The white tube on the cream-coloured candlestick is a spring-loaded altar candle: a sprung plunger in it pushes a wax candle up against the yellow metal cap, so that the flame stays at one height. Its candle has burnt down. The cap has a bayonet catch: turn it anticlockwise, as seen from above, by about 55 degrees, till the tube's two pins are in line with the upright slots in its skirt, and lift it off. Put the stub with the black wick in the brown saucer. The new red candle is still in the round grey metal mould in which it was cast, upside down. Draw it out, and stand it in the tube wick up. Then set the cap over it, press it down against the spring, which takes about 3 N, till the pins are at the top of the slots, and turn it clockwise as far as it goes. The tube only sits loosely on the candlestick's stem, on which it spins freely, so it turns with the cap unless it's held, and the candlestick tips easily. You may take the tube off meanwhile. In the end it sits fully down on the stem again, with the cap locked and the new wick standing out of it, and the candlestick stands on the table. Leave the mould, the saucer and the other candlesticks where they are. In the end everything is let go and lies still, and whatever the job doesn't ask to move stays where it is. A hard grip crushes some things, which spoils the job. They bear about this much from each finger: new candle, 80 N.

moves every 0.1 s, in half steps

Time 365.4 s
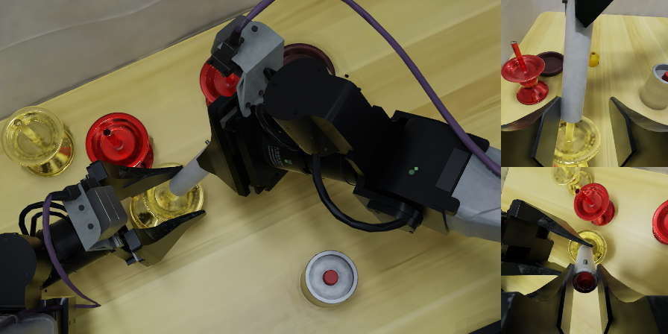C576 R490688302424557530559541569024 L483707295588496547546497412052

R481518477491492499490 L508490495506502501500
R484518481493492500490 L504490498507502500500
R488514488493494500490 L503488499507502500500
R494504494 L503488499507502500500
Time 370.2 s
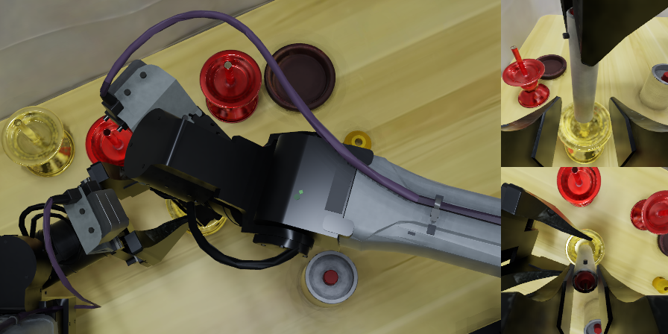C576 R483690296452579539565501576024 L483706295589495546546500411052

R514504508
R514502508
R512500507
R512500507
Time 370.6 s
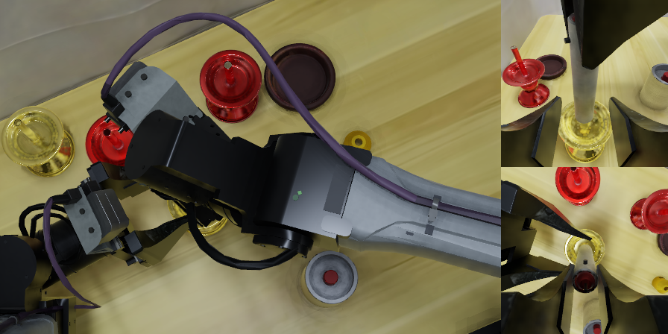C576 R484691296453579539565500576024 L483706295589495546546500411052

R510498506
R509492505
R505488503
R504488500
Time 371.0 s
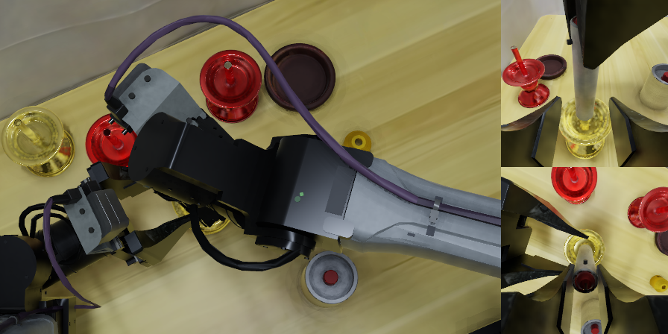C576 R485691297454579540565499576024 L483706295589495546546500411052

R501490498
R500496500
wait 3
R498504499
R498508499
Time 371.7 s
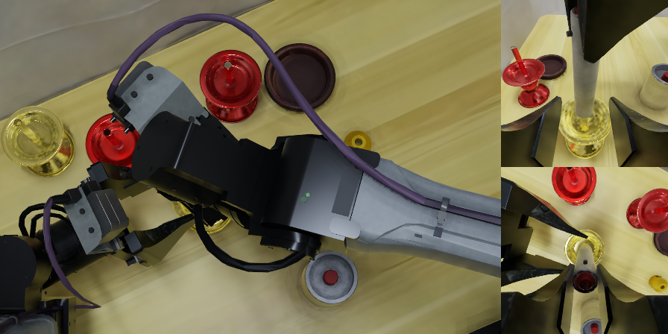C576 R485690297453578541565499576024 L483706295589495546546500411052

R498510499
R500512500
R500510500
R498508499
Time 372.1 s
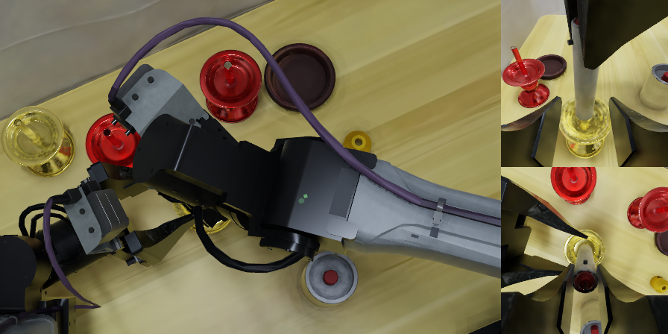C576 R485692297453578541565499576024 L483706295589495546546500411052

R498504499
R501504498
R501504498
R501504498
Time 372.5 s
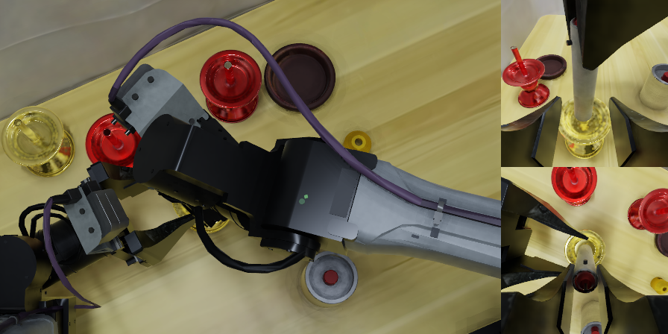C576 R485692297453578541565500576024 L483706295589495546546500411052

R501504498
R502504501
R503504499
R501504498
R501504498
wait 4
R501504498498500499537
R501504498498500499537
R501502498498500499527
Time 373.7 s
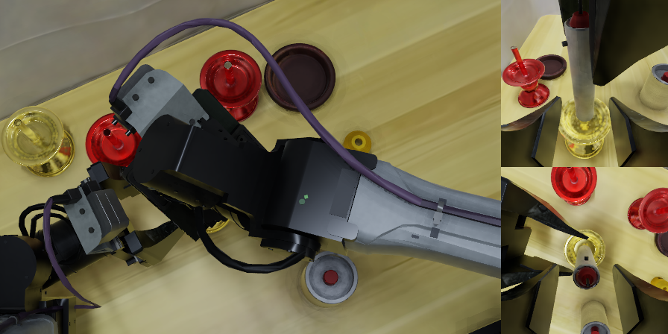C576 R485692297453578541565500576059 L483706295589495546546500411052

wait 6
R500498500
R500494500
R500486500
R500474500
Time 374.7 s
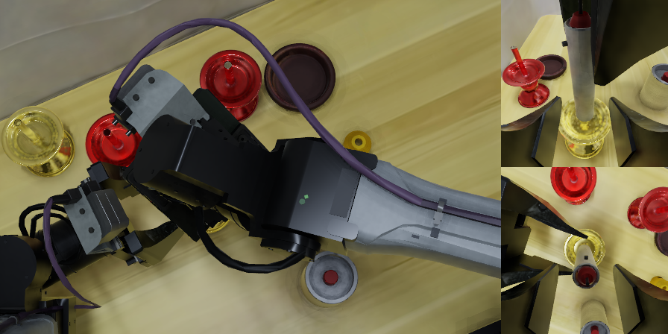C576 R485691297453578541565499576060 L483706295589495546546500411052

R498464499
R500462500
R503466499
R504472498
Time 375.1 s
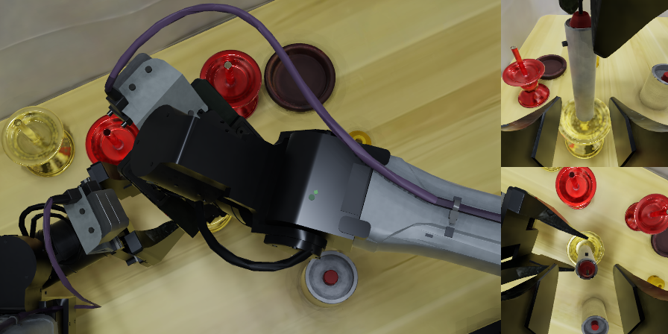C576 R484684297451577541565500576060 L483706295589495546546500411052

R504478498
R503486499
R503500499497500493500
R501508498497500493500
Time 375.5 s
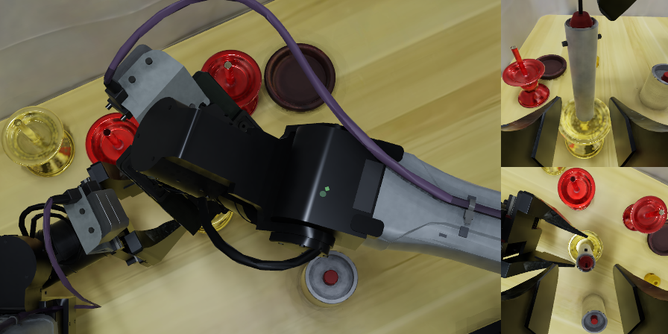C576 R485680297451577541565501576060 L483706295589495546546500411052

R500514500497500493500
R497514501497500493500
R497512501
R494512501
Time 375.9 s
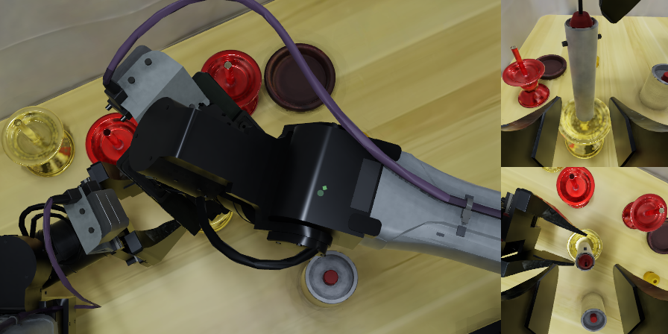C576 R485681297452578541565500576060 L483706295589495546546500411052

R497510501
R498506499
hold
hold
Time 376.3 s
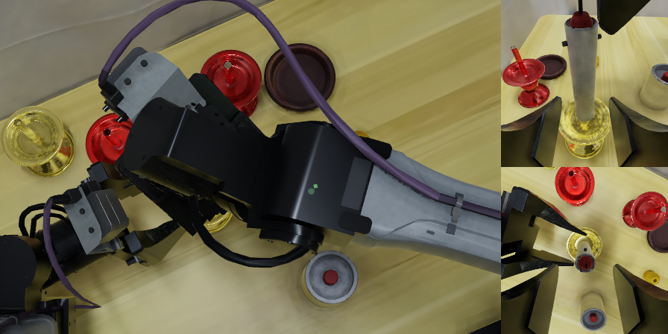C576 R485682297453579541565499576060 L483706295589495546546500411052

hold
hold
hold
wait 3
R498498503502500501460
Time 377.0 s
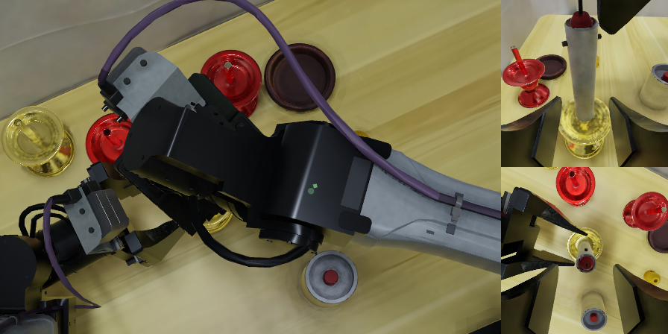C576 R485682296453579540565500576052 L483706295589495546546500411052

R494496506502500501460
R493496507502500501460
R493494507500500500479
R499496506500500500488
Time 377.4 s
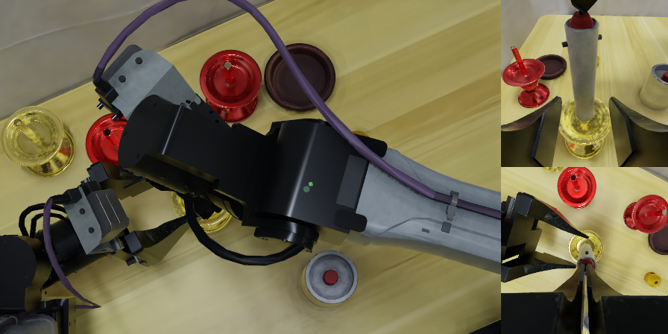C576 R483681297453578540565500576002 L483706295589495546546500411052

R501498506
R504500505
R502500504
R502498504
R502498504
R503492502
R502486501
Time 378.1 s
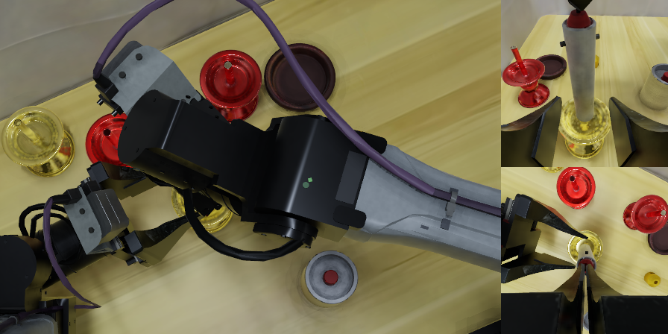C576 R484681297453579540565500576002 L483706295589495546546500411052

R500478500 L498498499
R500474500 L497498498
R500474500 L486496492497500505500
R503474499 L479494485494500510500
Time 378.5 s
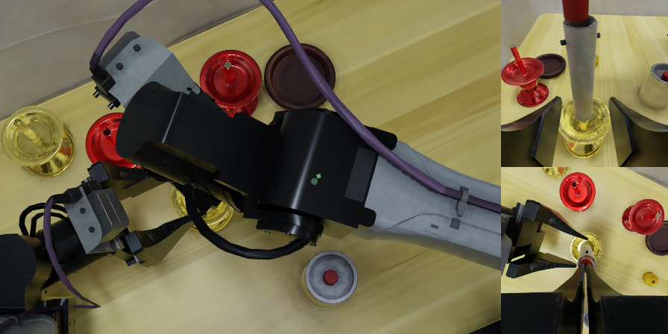C576 R483676298452577541565501576002 L483706295589497546546499411052

R506468501 L464488475491502515500
R510464504 L452488468489502521500
R520466517 L457500455484504526500
R529472529499498494499 L471512444478506529500
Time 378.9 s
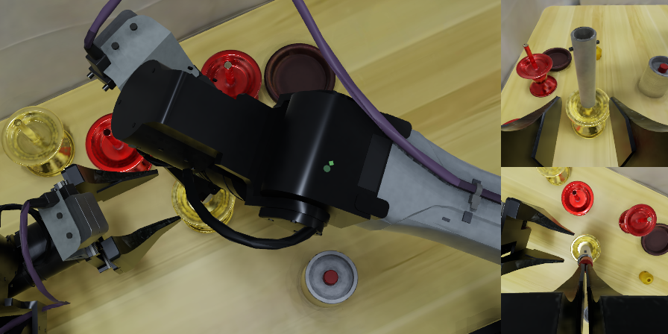C576 R484668299451577541566502575002 L476700291588506547546503411052

R543492548500492493499 L501514430477512533500
R550504559500484493499 L521512417476514535500
R540508541500484493499 L523518428479512527500
R541512537502476497499 L533522424478510529500
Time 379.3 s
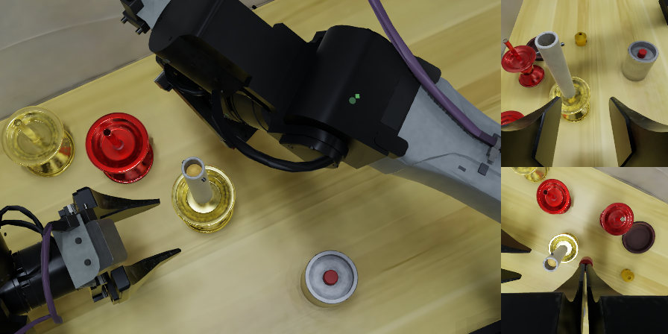C576 R491670311454580540566500575002 L478697282589521541541505409052

R539508536503470502499 L537524424478510531500
R536506536504470505499 L537512429483508532500
R532506548505470510499 L537500436489508533500
R525512548509468512499 L534502445488506535500
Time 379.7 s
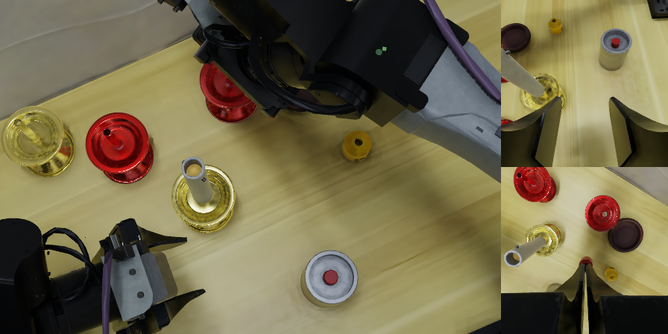C576 R499677318454583532558500581002 L486697272587536533534504406052

R524522545509466512499 L536506449485506536500
R521526546510464513499 L538510465485504536500
R518526547509464515499 L538514481487504537500
R516526547511464516499 L540514492487502537500
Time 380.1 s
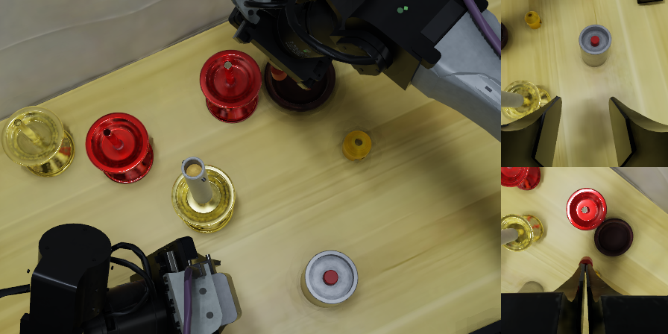C576 R506686327451584525549503587002 L495696267582551526527505404052

R504506531511470516499 L523520500489500529500
R503514530512470515499 L523528505487498529500
R503526533510470513499 L529530506485500533500
R514546539510470511499 L543524515485502536500
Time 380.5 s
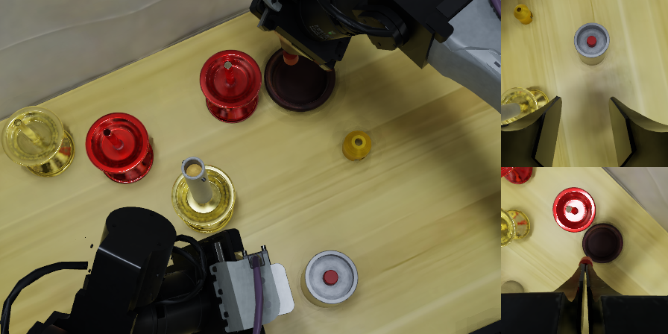C576 R510691333446581521540503592002 L502698268575563522524505403052

R514562539508474510499 L554522512484504537500
R504576531506476509499 L549526512483502539500
R494582522505478508499 L541528509483500539500
R488588516505482508499 L541532506483500539500
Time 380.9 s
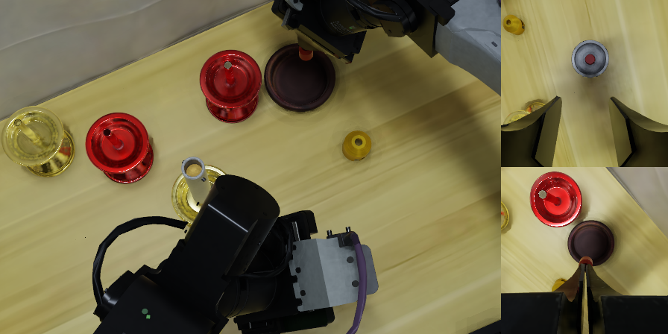C576 R514702337444581517533503594002 L513698272565575515518505402052

R487586513506488509499 L539532505482500541500
R487584510507490507499 L539532505482500541500
R485580512507492507499 L534536502483500539500
R484572514506492509499 L523542498482500536500
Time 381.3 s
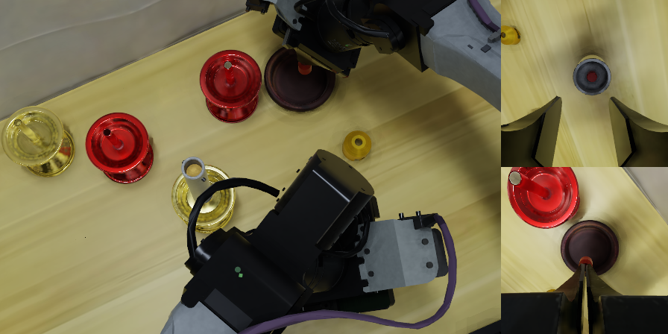C576 R514715338444581516531503595002 L523700275553584510514503401052

R487562513506494509499 L511542493483500534500
R488552509506494509499 L501548491485498528500
R487544506506494509499 L493552489487498525500
R489534503505494508499 L487550487488498519500
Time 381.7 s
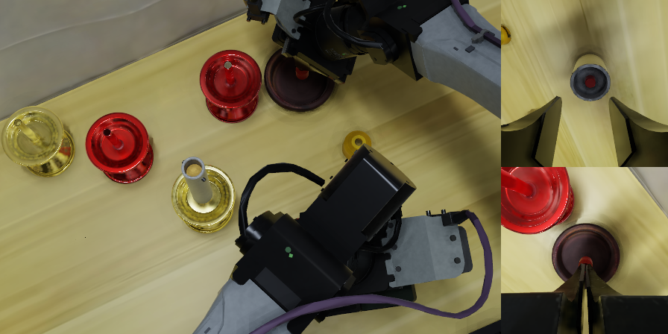C576 R514723339443580517531503595002 L526704275544589506513500401052

R490528501505494508499 L489546491491498515500
R491524499504494505499 L493540493493500512500
R492522498502494504499 L493542493493500512500
R493524496502494504499 L494548491491500511500
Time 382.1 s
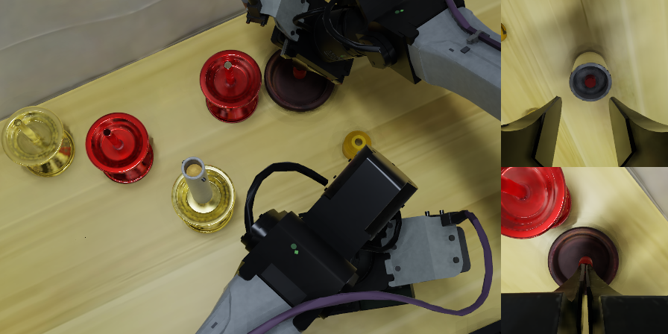C576 R513725340442579518531502595002 L525706275542590506514500401052

R494522494501494503499 L494546491491500511500
R495522492 L494548491492500509500
R495520492 L494550491494500510500
R495518492 L494546491494500510500
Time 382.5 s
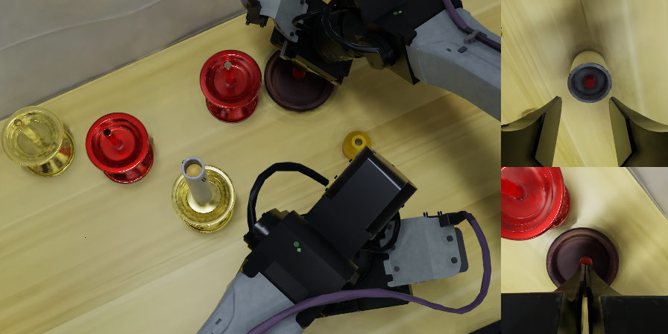C576 R513726340442579518531501595002 L525708274541591505514499401052

R496516491 L495542492495500509500
R496516491 L497538493495500509500
R496516491 L496536495495500509500
R495514492 L496536495495500509500
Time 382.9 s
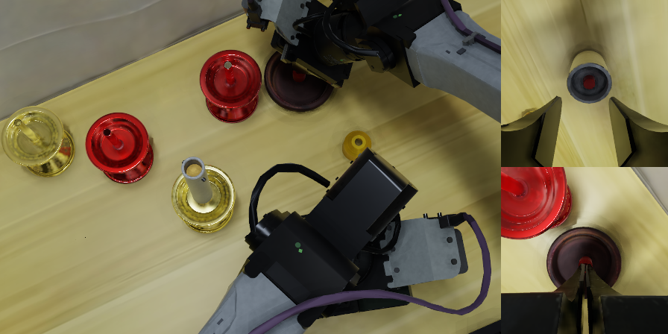C576 R513727340441579517530502595002 L525709274540591505514499401052

R496508495 L497536493493500507500
R497502498 L497532493494500506500
L496520495
L498508499
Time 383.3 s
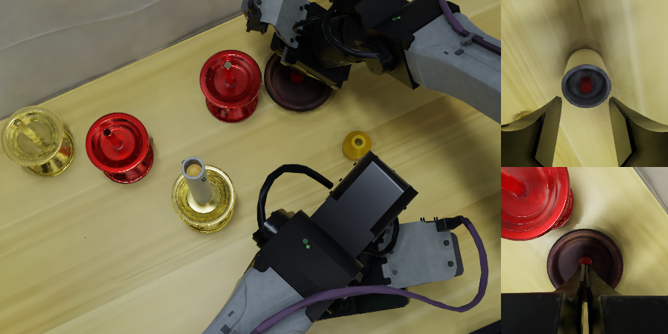C576 R513728339440579516528502596002 L524713273538593502513497401052

hold
hold
hold
hold
hold
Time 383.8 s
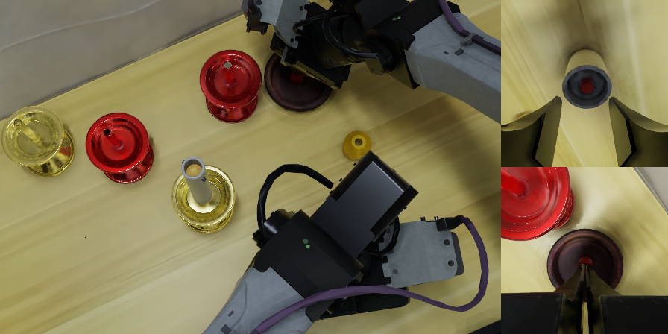C576 R513728339440579516528502596002 L525713274538593502513497401052

R501500498500502500540 L500498500500500500474
R500500500500502500540 L498498499500500500474
R500498500500502500540 L500498500500500500483
R498494503502502501516
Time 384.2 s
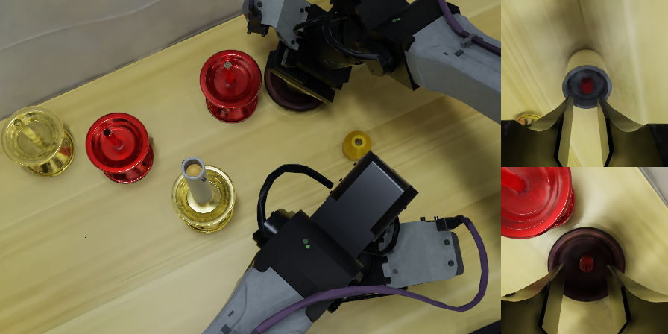C576 R513728339441579516528502596048 L525713274538593502513497401027

R498494503502502501510
R498494503
R500494504
R501496503
R501496503
R499496502 L501502498
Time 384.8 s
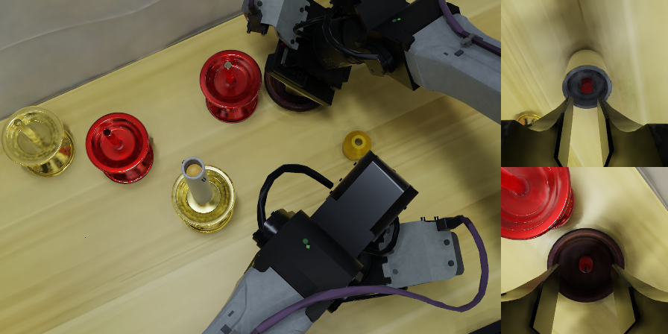C576 R513728339440579516528502596054 L525713274538593502513497401027

R501494503 L501504498
R502482501 L502510497
R502468501 L505516496
R504442500 L505520496
R507416500 L505518496
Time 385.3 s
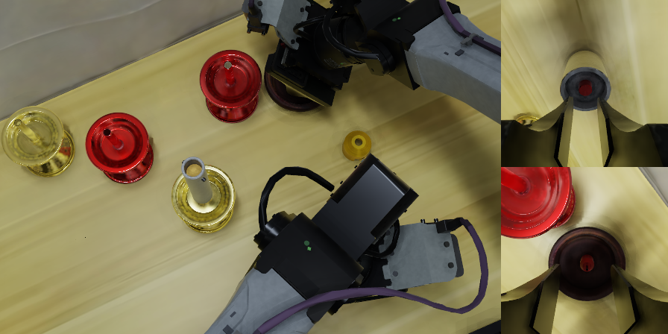C576 R513727339441579516529503596054 L525714273538593502514497401027

R512388500 L504520498
R514382497 L503522499
R520408491 L503520499
R524430487 L502520501
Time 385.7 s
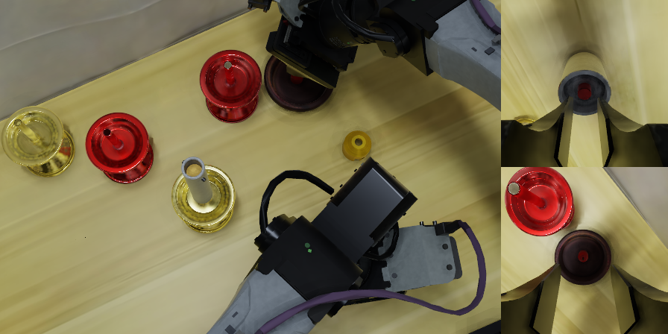C576 R513713340439577518529500596054 L525716273538593502514497401027

R527446486493500496500 L502520501
R523446489495498497500 L501520498
R520442491 L503520499
R515442491 L503518499
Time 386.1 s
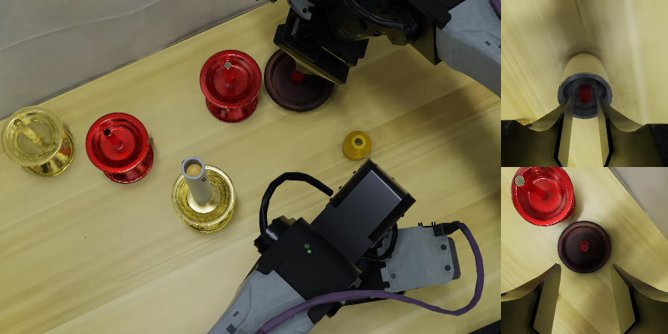C576 R515709339441579517530502595054 L525718273538592503514497401027

R513446490 L503518499
R511450490 L501520498
R511452490 L501520498
R510452492 L501522498
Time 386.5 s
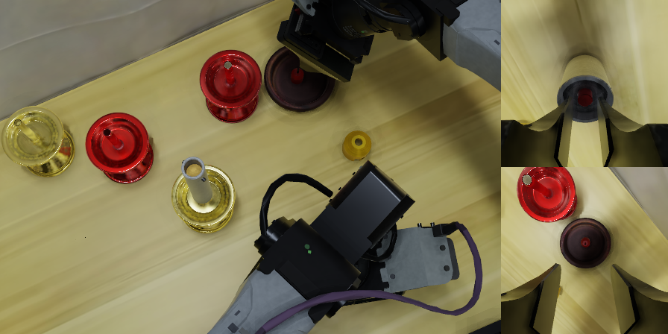C576 R516706339441579517530503595054 L525719273538592503514497401027

R509456494 L501520498
R508460495 L501518498
R506466494 L501516498
R506466494 L501512498
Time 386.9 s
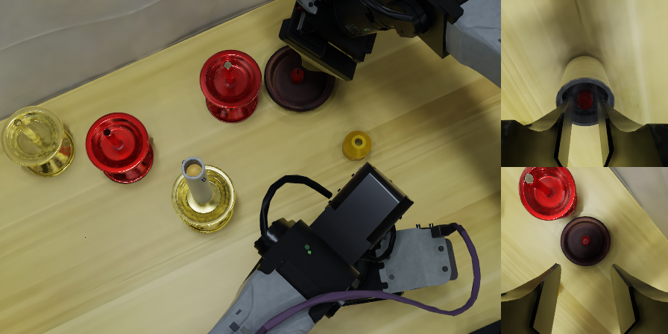C576 R517705339442580516530503595054 L525721273538592503514497401027

R503466495 L501512498
R503466495 L501510498
R502470497 L499512497
R502480497 L499510497
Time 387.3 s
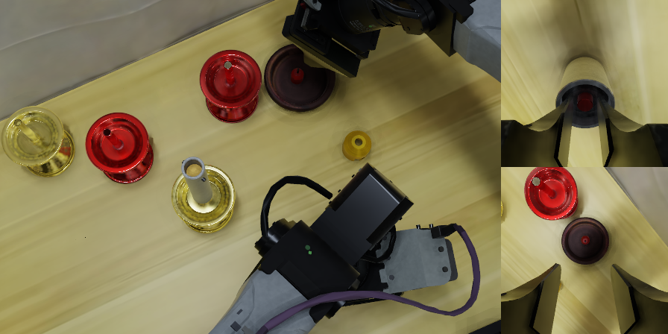C576 R517701338440578517529502596054 L525721273538592503514497401026

R502494497 L498506499
R501504498
R500506500
R499504502
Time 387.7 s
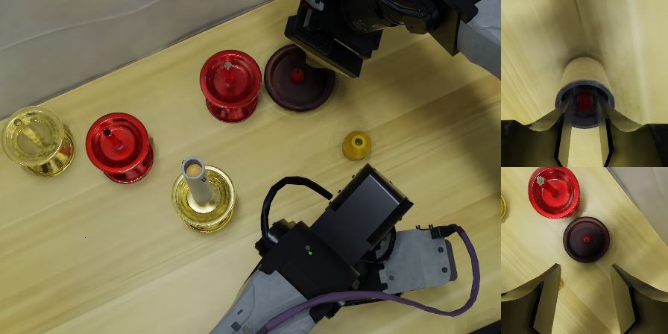C576 R517700338440578516528502596054 L525722273538592503514497401026

R499504502
R499504502
R499504502
R499504502
R499504502
R499504502
hold
R499504502500502500520 L500502500500500500482
R499504502500502500520 L501504498500500500482
R499504502500502500513 L499504497499500502490
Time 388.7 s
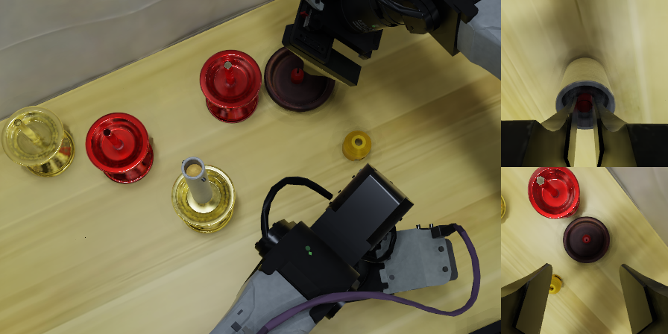C576 R517700338440578516528502596074 L525722273538592503514498401016

L499504497499500502493
L499502497499500502493
L497502498499500502493
L497496498
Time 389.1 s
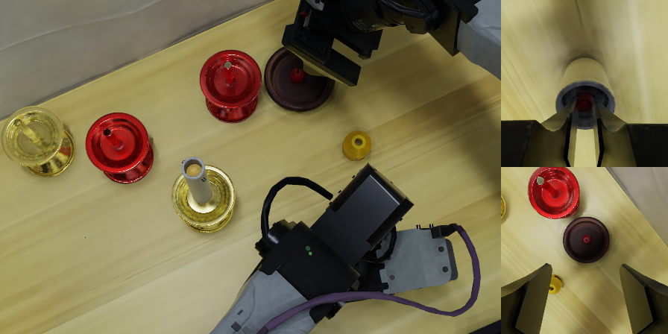C576 R517700338440578516528502596074 L526722273538592503514498401016

L498490499
L498476499
R502504501 L498462499
R503504499 L498450499
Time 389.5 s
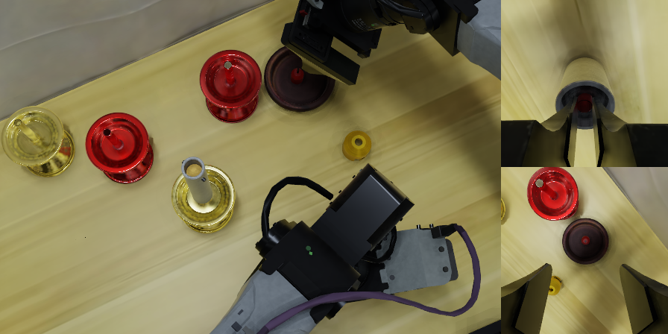C576 R517700338439578517529502596074 L525721273538593503514497401016

R503504499 L500436500
R503504499 L502426501
R503504499 L500424500
R503506499 L498418499
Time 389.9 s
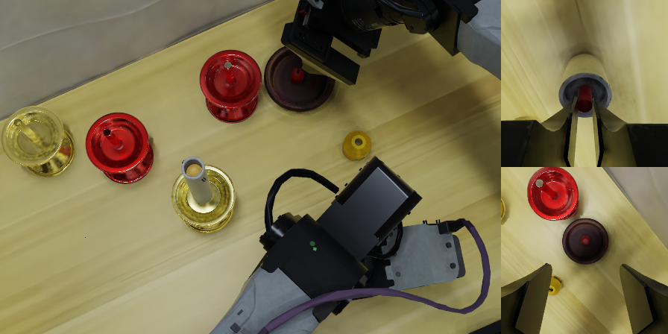C576 R517700338439578517529502596074 L526716273537593502514497401016

R501506498 L497414498
R503504499 L497404498
L495396497
L488396497508502495490
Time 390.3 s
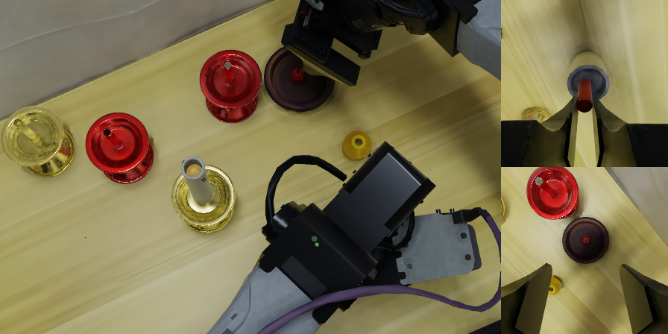C576 R517700338440578517529502596074 L527704275539592504514499401016

L476404493513504494490
R500494496496500500500 L460412489523506489490
R500486493492502502500 L452398494538508481490
R500464481480506506500 L451384500552510473490
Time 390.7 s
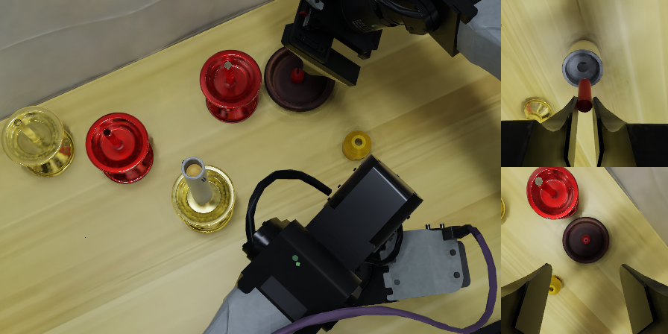C576 R517700338440578516530503595074 L522701271539592507511503401016

R502442471469512512500 L461372521561510465490
R501418461457514516500 L467378534565510463490
R501412449449516518500 L471388539567508464490
R501412437442516518500 L474396538567510464490
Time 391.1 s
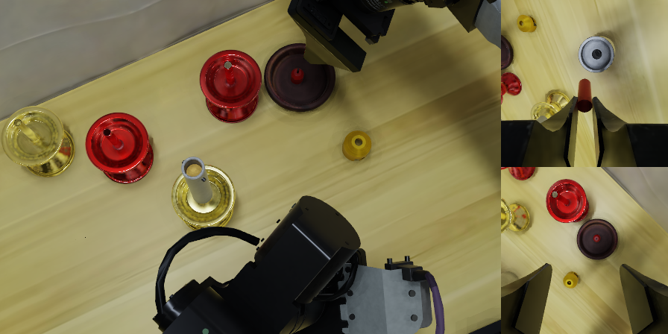C576 R518688337435575512537517591074 L515693270551583524508523403016

R501418430436516520500 L478394536568510462490
R501422426434516520500 L481386538571510461490
R502420424432516519500 L482378536572510460490
R503420419434514520500 L485374533572512460490
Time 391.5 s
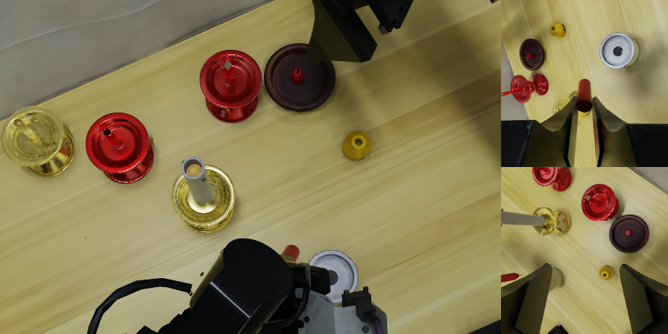C576 R518676331429571502543541581074 L510688272560569540509544411016

R501422414434514520500 L484372530573514458490
R502430405434516520500 L486370527573514458490
R504428399434516523500 L486368522575516459490
R505418393438516525500 L486364519575516459490
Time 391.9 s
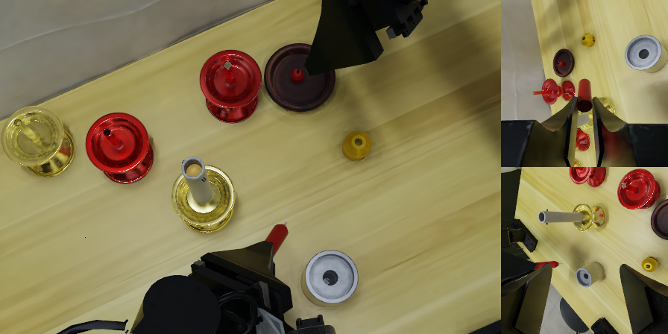C576 R518670322424564491546564562074 L505684274570550552513562423016

R508412388439516526500 L485360517576516460490
R508410388441518527500 L483358513576516460490
R508414392439518526500 L483354508578518461490
R504416399442518525500 L481354505581518460490
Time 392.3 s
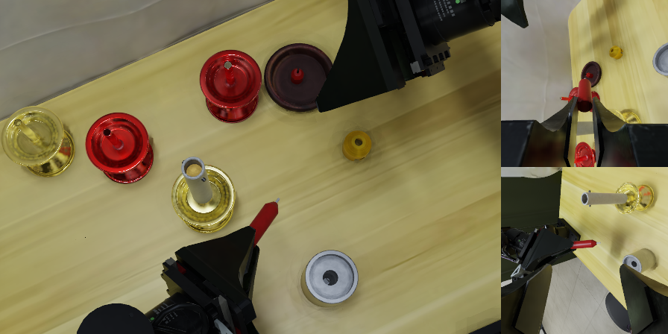C576 R520661308417554484546581537074 L501679277577527558520576438016

R500416413448516527500 L481354500579516464490
R497430432462510524500 L487362494568514469490
R498436442468508522500 L487360490566514473490
R496442449471506520500 L486364489563512473490
